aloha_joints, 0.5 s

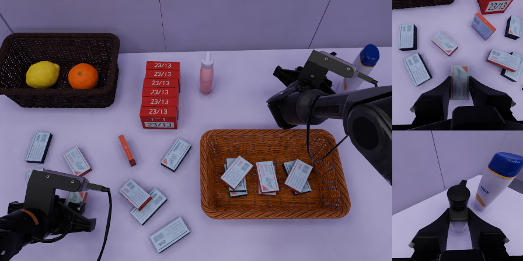R joints 18 127 -66 76 -49 -40, 499 -311 80, 72 -51 -47, -58 -82 0, 33. L joints -19 91 -5 -1 -23 -6, 203 238 38, 48 -12 -87, -22 -97 1, 35. Camera 32 -19 685, 47 -1 -88, -1 -100 0
[-0.327, 1.582, -0.080, -0.020, -0.403, -0.110, 0.35, 0.314, 2.222, -1.157, 1.323, -0.854, -0.690, 0.33]

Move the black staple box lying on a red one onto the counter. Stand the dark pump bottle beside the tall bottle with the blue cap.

[-0.384, 1.596, -0.099, -0.187, -0.368, -0.073, 0.33, 0.315, 2.216, -1.151, 1.329, -0.850, -0.693, 0.60]
